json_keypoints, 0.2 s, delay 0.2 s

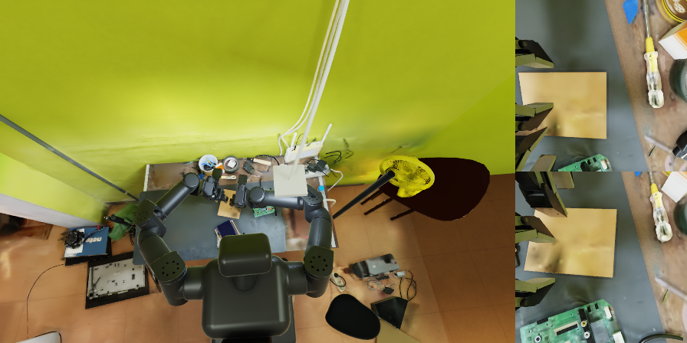R 379 54 58, 4 15 -99, -15 -98 -15, 50. L 411 146 59, -4 -18 -98, -21 -96 18, 49. Camera 13 -34 1352, 40 -2 -92, -5 -100 1
{"right": {"points": [373.1, 35.6, 176.3, 383.6, 87.5, 63.1, 373.5, 19.5, 52.4]}, "left": {"points": [416.0, 166.8, 176.6, 403.7, 112.6, 64.9, 418.3, 178.8, 52.4]}}

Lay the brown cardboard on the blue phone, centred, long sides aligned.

{"right": {"points": [382.7, 31.2, 176.4, 393.8, 83.6, 63.6, 381.6, 17.0, 52.4]}, "left": {"points": [416.8, 163.1, 175.6, 404.8, 109.3, 63.5, 419.2, 175.4, 51.4]}}
